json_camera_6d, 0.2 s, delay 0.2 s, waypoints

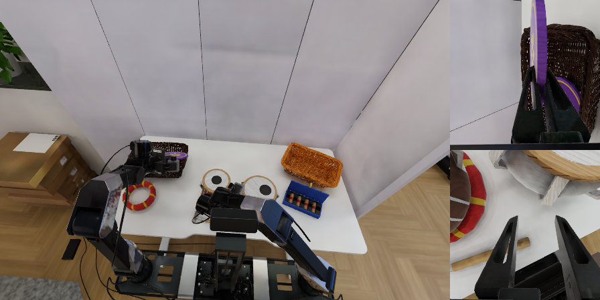R 57 245 844, 38 18 91, 86 29 -41, 37. L -244 34 879, 34 -18 92, -6 98 21, 7. Camera 928, 2 -65 -76
{"right": {"position": [0.057, 0.245, 0.844], "rotation": [0.334, -0.941, 0.048, 0.864, 0.286, -0.414], "gripper": 0.037}, "left": {"position": [-0.244, 0.034, 0.879], "rotation": [0.938, 0.126, -0.324, -0.058, 0.976, 0.212], "gripper": 0.007}}

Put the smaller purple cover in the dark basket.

{"right": {"position": [0.065, 0.259, 0.848], "rotation": [0.515, -0.835, -0.197, 0.707, 0.543, -0.454], "gripper": 0.038}, "left": {"position": [-0.285, 0.010, 0.912], "rotation": [0.984, -0.170, 0.059, 0.163, 0.981, 0.110], "gripper": 0.000}}
